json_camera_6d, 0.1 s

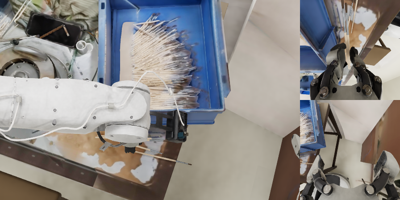R 346 81 734, 16 -53 83, 98 17 -7, 120. L -41 92 905, 0 28 96, -5 96 -28, 7. Camera 1008, 0 -34 -94
{"right": {"position": [0.346, 0.081, 0.734], "rotation": [0.106, -0.828, -0.551, 0.982, 0.175, -0.073], "gripper": 0.120}, "left": {"position": [-0.041, 0.092, 0.905], "rotation": [0.999, 0.053, -0.013, -0.054, 0.957, -0.284], "gripper": 0.007}}

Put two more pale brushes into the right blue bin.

{"right": {"position": [0.346, 0.081, 0.734], "rotation": [0.106, -0.828, -0.551, 0.982, 0.175, -0.073], "gripper": 0.120}, "left": {"position": [-0.027, 0.058, 0.892], "rotation": [1.000, 0.030, -0.003, -0.030, 0.967, -0.252], "gripper": 0.000}}
